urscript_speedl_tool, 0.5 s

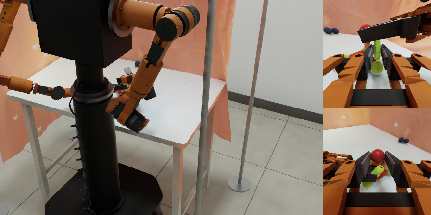R -185 966 1726, -35 46 82, 90 -8 43, 34. L -190 995 1696, 90 12 41, 43 -25 -87, 17. Camera 1056, 0 55 84, 100 0 0

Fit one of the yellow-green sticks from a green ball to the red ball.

speedl(in_tool([0.000, 0.000, 0.000, 0.00, 0.00, 0.00]), a=5) # right
rq_move(156) # right
speedl(in_tool([-0.006, 0.000, -0.001, -0.01, -0.01, 0.00]), a=5) # left
rq_move(213) # left
